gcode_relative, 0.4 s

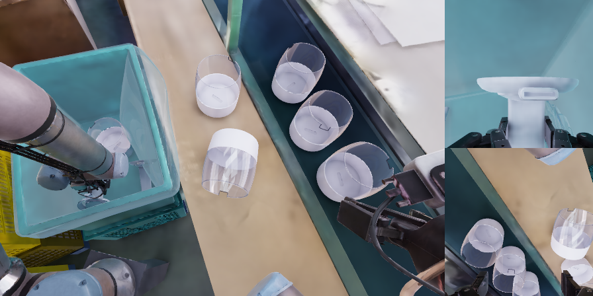R 256 -193 415, 48 -1 -88, -2 100 -2, 88. L 261 499 -189, -35 -5 -94, -35 93 8, 45. Camera 150 31 740, 41 3 -91, 22 -97 6

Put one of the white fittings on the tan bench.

T2 G91 G1 X23.6 Y-15.1 Z69.0 A0.0 B-0.3 C0.1 S5.2
